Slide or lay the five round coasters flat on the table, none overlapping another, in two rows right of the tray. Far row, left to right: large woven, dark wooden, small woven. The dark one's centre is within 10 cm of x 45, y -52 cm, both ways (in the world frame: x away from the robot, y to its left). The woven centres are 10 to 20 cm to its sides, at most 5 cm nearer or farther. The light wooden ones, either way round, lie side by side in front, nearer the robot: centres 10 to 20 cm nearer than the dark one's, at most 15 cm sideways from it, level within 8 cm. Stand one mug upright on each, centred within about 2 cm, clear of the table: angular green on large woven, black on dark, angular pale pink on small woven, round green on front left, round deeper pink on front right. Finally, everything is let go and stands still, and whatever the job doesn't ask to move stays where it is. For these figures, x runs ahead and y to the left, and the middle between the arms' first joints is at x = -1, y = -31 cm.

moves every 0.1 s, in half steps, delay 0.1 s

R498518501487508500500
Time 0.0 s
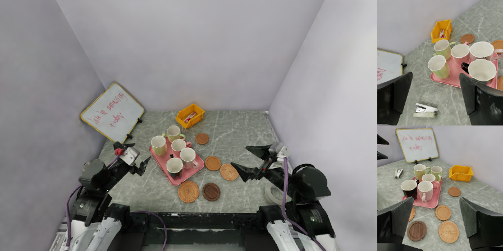C548 R545626324430494571571492569087 L448638337551509585579533449087

R497534502474516499500
R497550502460524497500
R507554510455536497500
R523552520450548497500
R529546526452554499500
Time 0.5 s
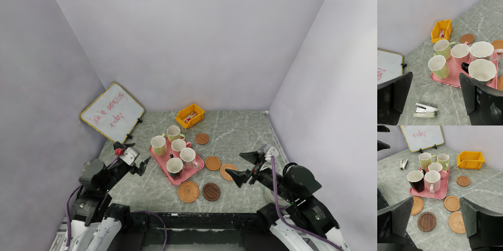C548 R540635322430510571572502570087 L448638337551509585579533449087

R531544524453556501500
R528538521454554502500
R525534516455552504495
R521532514455550504495
R516532511456546505495
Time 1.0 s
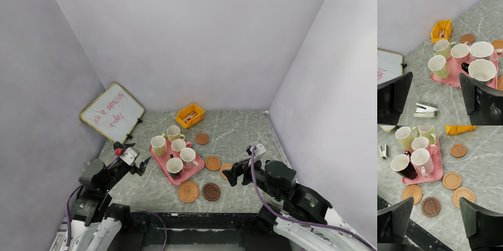C548 R542648324450538578586516548085 L448638337551509585579533449087

R510534507456544505500
R506534505458542507500
R502532503458540507500
R498530501458540507500
R498530504458540507500
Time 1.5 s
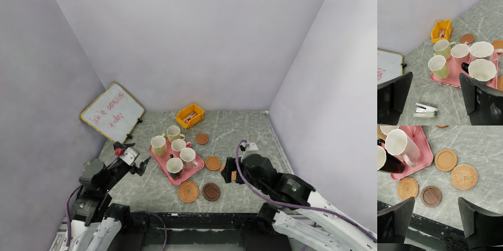C548 R543660324469563571595523521082 L448638337551509585579533449087

R497530502458540507500
R497532502459540508500
R493532500457538510495
R489532498457536510495
R487532500456536508495
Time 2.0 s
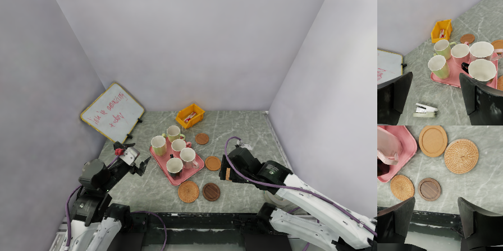C548 R543670323485582555597522494079 L448638337551509585579533449087

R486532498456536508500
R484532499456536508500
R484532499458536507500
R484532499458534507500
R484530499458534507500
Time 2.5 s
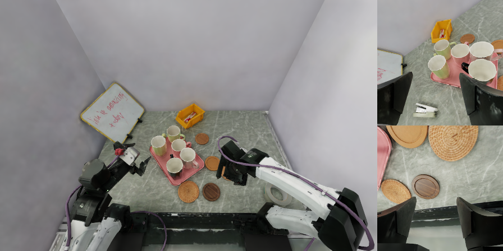C548 R542682322495596528594514468076 L448638337551509585579533449087

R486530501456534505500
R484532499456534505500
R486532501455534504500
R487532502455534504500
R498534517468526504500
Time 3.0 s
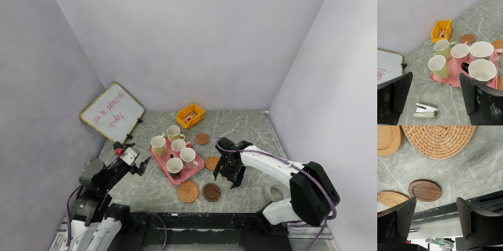C548 R540692322499600501585502448076 L448638337551509585579533449087

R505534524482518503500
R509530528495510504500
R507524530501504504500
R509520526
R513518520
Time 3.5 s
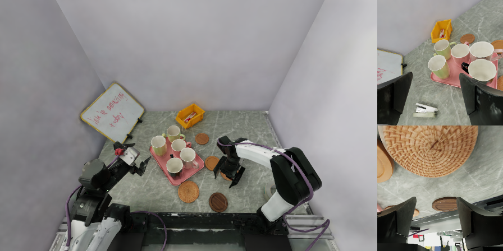C548 R542699326497600491579496439076 L448638337551509585579533449087

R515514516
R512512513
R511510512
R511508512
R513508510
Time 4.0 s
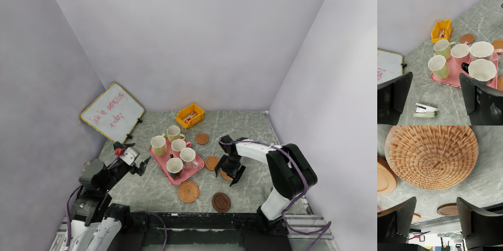C548 R544703330497600491579497439076 L448638337551509585579533449087

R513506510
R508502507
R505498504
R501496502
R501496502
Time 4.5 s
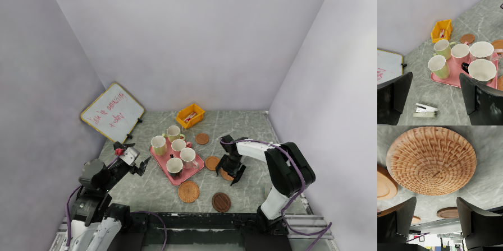C548 R545704331496599491579497439076 L448638337551509585579533449087

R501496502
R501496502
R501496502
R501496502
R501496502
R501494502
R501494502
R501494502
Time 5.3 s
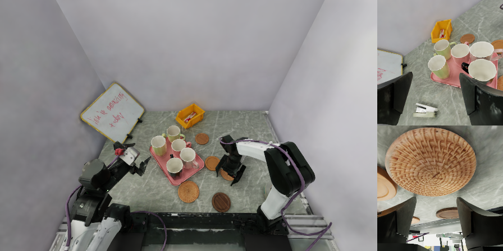C548 R545704331497599490580497440076 L448638337551509585579533449087

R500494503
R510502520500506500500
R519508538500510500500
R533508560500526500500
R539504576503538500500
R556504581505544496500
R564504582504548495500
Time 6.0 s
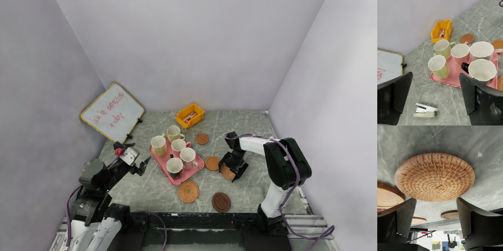C548 R549705338492599488573497431076 L448638337551509585579533449087

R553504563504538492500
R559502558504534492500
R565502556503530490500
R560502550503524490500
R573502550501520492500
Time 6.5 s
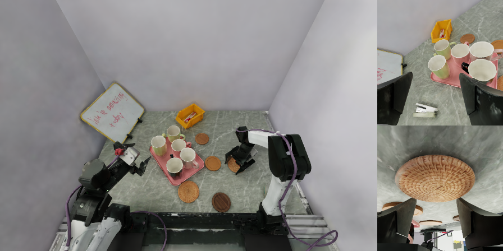C548 R559705349489599491556499417076 L448638337551509585579533449087

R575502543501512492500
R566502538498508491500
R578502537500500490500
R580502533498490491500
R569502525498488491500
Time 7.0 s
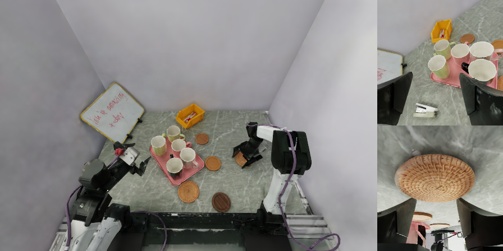C548 R571705358489599493549500413076 L448638337551509585579533449087

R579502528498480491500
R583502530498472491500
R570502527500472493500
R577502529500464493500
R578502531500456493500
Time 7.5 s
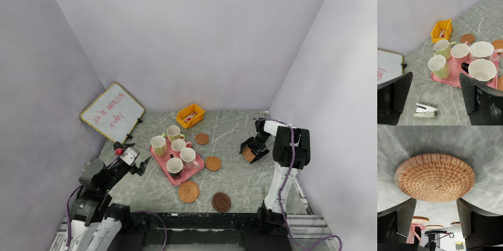C548 R583706365489599492557500418076 L448638337551509585579533449087

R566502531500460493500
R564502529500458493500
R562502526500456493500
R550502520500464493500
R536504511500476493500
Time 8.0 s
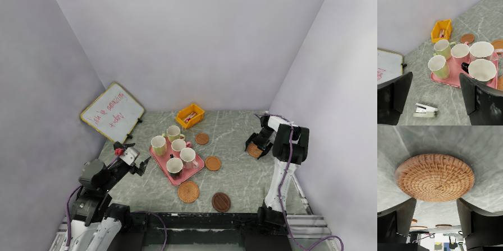C548 R593705371491599491574501432076 L448638337551509585579533449087

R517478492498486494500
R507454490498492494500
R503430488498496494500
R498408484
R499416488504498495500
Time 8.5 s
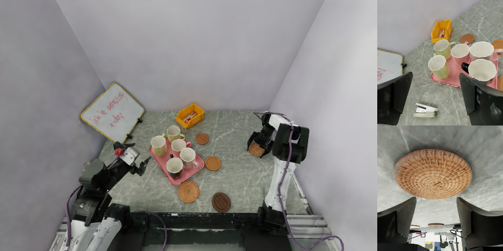C548 R596703371492599489578499438076 L448638337551509585579533449087

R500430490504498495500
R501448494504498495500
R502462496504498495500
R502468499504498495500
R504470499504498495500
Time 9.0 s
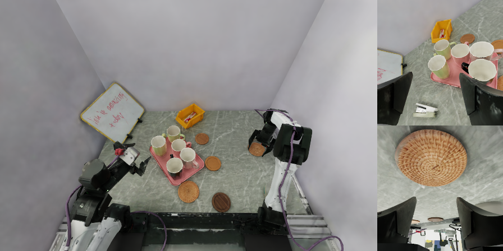C548 R595698370492599489579499438076 L448638337551509585579533449087

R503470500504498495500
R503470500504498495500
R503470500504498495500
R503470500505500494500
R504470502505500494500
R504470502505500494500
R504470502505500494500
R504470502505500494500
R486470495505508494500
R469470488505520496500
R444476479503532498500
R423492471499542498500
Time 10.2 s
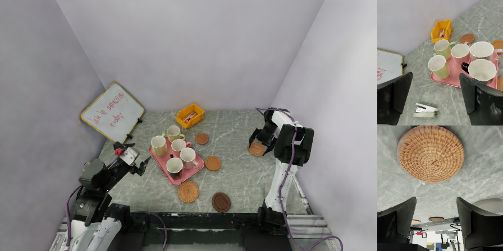C548 R595694369494599491576499436076 L448638337551509585579533449087

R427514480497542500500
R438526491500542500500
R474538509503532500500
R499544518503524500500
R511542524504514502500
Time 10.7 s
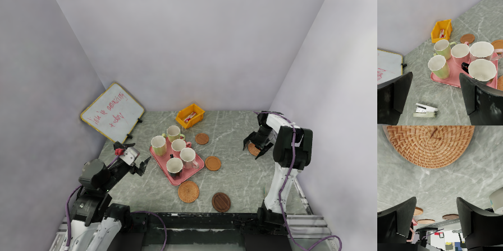C548 R585695365494599490563496423076 L448638337551509585579533449087

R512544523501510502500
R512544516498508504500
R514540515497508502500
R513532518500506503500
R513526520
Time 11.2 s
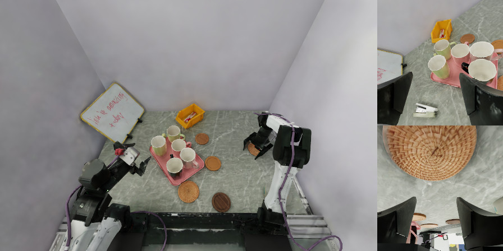C548 R587700368494599491561497421076 L448638337551509585579533449087

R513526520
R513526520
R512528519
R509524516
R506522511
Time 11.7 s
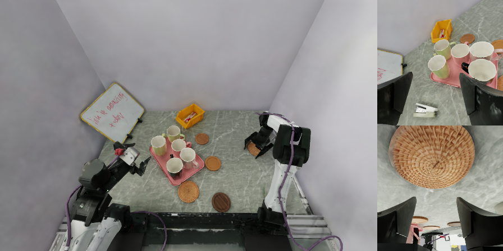C548 R590701370494600492559497420076 L448638337551509585579533449087

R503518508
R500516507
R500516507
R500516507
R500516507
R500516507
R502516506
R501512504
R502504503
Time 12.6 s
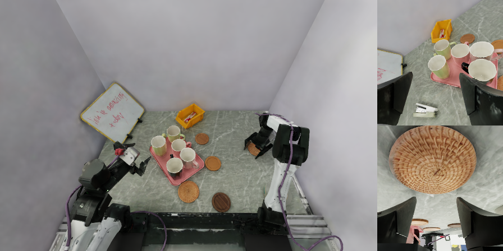C548 R590704371494599491559497420076 L448638337551509585579533449087

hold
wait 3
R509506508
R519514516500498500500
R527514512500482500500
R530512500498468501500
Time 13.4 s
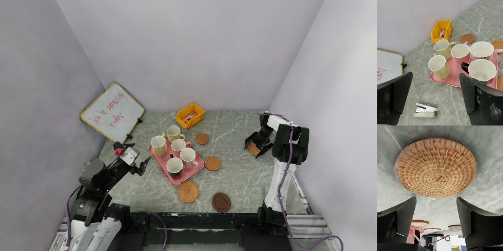C548 R592705373493600493560498420076 L448638337551509585579533449087

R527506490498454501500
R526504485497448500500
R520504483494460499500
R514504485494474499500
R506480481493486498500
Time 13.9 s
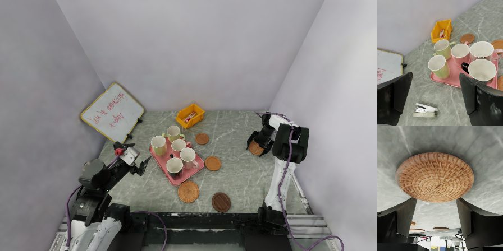C548 R596705374493600493576501435076 L448638337551509585579533449087

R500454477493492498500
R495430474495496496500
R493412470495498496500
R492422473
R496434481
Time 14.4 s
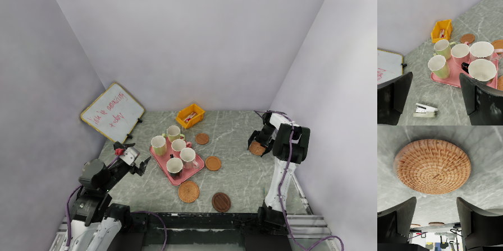C548 R596701372492599490578500438076 L448638337551509585579533449087

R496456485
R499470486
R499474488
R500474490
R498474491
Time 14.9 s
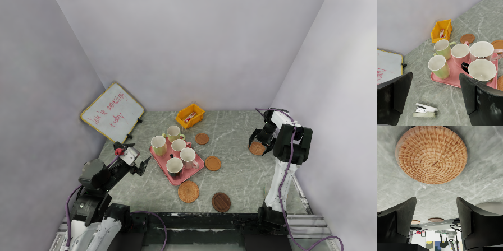C548 R596697371492599490578500438076 L448638337551509585579533449087

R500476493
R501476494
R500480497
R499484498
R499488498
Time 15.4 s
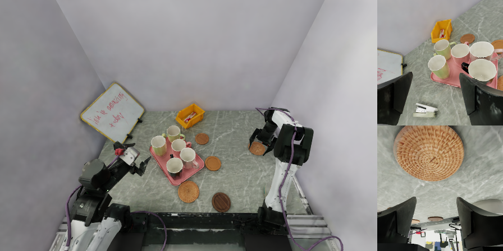C548 R596695370493599490578499438076 L448638337551509585579533449087

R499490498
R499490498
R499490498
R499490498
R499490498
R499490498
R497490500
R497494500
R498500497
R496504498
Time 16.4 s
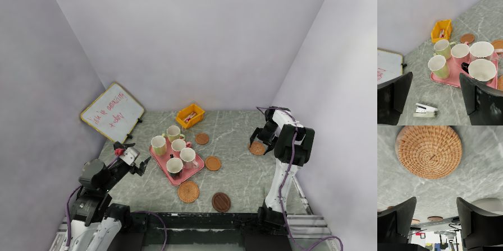C548 R596693370494599491578499438076 L448638337551509585579533449087

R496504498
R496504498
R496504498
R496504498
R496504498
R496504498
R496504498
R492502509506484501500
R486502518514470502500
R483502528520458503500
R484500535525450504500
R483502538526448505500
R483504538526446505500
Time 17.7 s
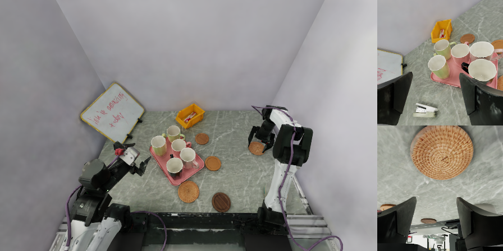C548 R594692373496600496588502452076 L448638337551509585579533449087

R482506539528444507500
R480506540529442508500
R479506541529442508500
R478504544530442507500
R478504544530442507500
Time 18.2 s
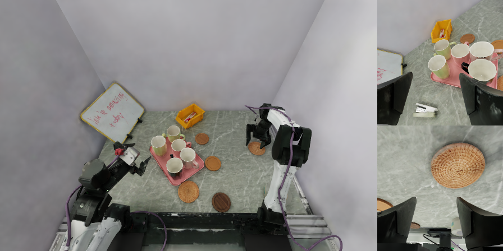C548 R592693378493599508598508481076 L448638337551509585579533449087

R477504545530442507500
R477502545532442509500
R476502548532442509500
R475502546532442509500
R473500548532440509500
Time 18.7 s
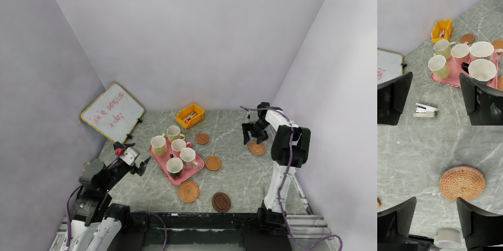C548 R590693383487597518599511512076 L448638337551509585579533449087

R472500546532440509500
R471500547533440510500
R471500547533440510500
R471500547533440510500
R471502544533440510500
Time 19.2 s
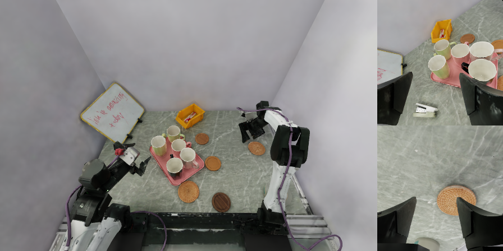C548 R587692390476593526588510546076 L448638337551509585579533449087

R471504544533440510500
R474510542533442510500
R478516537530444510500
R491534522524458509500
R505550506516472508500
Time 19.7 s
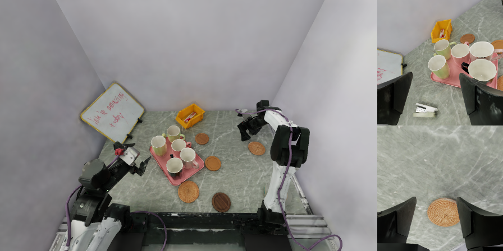C548 R584691395466589531571503571076 L448638337551509585579533449087

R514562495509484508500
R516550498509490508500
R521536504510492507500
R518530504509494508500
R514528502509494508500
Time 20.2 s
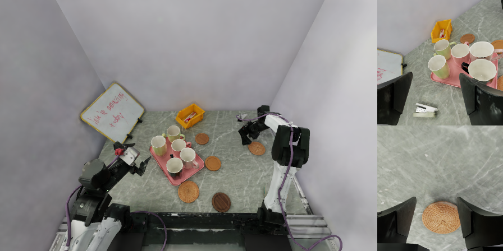C548 R586698392464588530567502575076 L448638337551509585579533449087

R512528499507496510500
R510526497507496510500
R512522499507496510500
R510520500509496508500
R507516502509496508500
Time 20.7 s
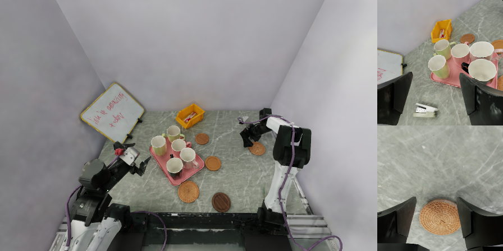C548 R589701390463588529566503575076 L448638337551509585579533449087

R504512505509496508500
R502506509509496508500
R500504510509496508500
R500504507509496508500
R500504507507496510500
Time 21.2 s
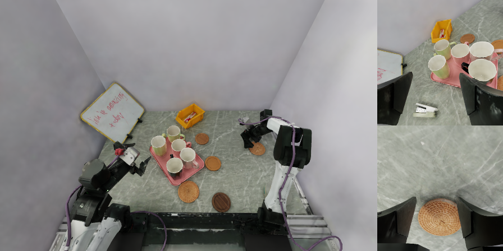C548 R589702390463588529566502575076 L448638337551509585579533449087

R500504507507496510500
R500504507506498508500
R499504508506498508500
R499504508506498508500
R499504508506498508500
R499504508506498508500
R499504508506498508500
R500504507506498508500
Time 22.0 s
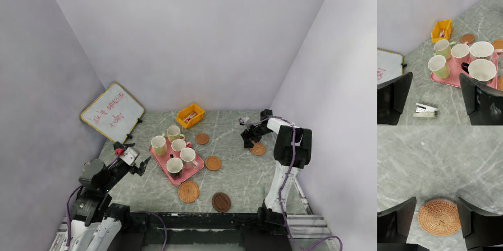C548 R589702390462588530566502575076 L448638337551509585579533449087

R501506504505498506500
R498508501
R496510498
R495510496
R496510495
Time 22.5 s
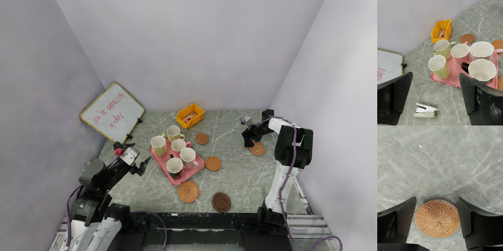C548 R590702391460586532565502576076 L448638337551509585579533449087

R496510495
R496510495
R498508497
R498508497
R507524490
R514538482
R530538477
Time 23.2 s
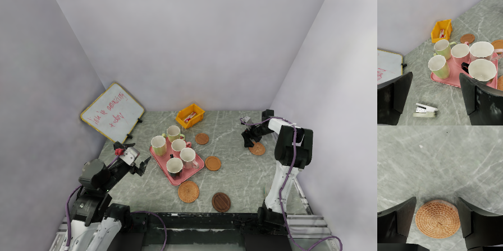C548 R590703391460586532565502576076 L448638337551509585579533449087

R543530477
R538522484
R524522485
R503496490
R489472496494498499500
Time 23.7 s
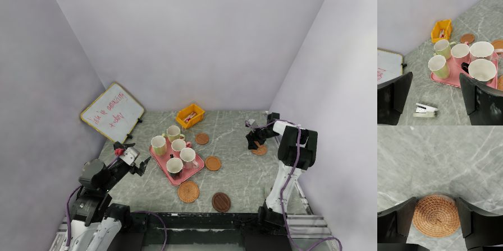C548 R596704389459584534565501576076 L448638337551509585579533449087

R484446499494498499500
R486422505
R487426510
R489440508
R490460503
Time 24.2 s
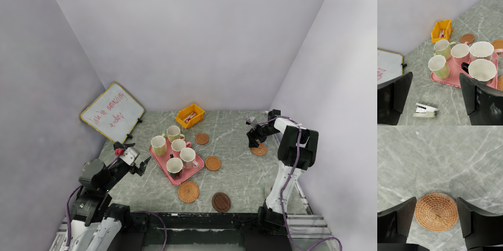C548 R595699389458585532565503576076 L448638337551509585579533449087

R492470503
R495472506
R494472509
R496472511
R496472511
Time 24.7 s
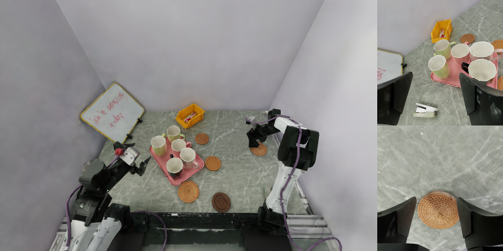C548 R594698388458585531565505576076 L448638337551509585579533449087

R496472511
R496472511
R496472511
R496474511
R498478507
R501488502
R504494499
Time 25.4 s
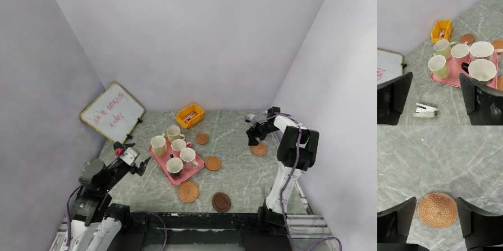C548 R593695390458585532564503577076 L448638337551509585579533449087

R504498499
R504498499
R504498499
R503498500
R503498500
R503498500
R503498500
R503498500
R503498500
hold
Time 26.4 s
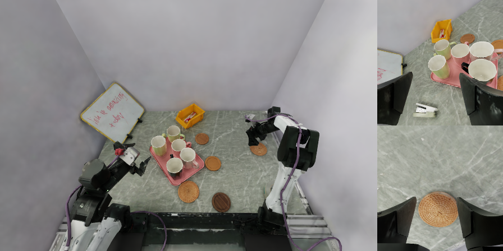C548 R593695389459585532565503576076 L448638337551509585579533449087

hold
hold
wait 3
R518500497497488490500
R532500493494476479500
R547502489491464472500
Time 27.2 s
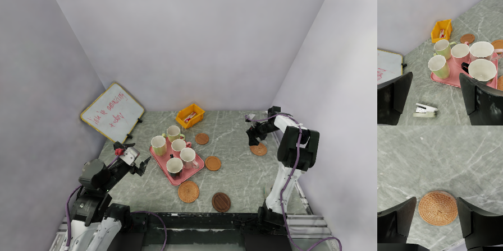C548 R594693390460586532564501577076 L448638337551509585579533449087

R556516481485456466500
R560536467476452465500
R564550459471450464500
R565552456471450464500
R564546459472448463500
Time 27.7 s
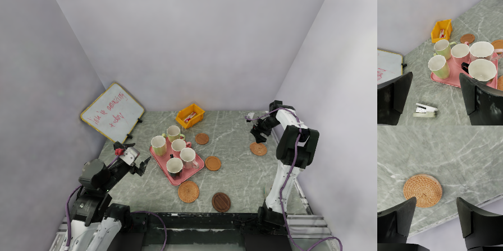C548 R603689391472593523544491589076 L448638337551509585579533449087

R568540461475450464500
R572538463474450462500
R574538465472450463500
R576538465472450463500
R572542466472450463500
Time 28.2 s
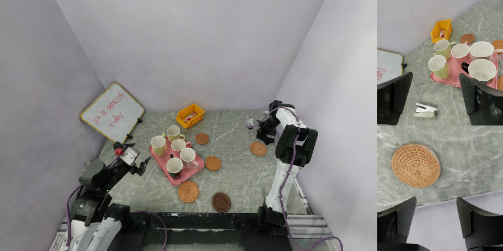C548 R613689388490599511516491598076 L448638337551509585579533449087

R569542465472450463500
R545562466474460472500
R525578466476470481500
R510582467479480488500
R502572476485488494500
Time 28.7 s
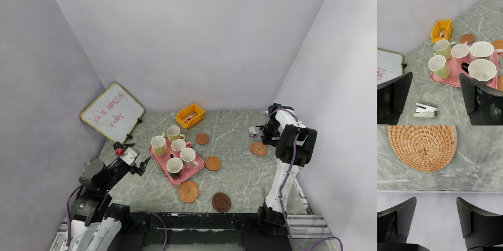C548 R620692385506600502494498600076 L448638337551509585579533449087

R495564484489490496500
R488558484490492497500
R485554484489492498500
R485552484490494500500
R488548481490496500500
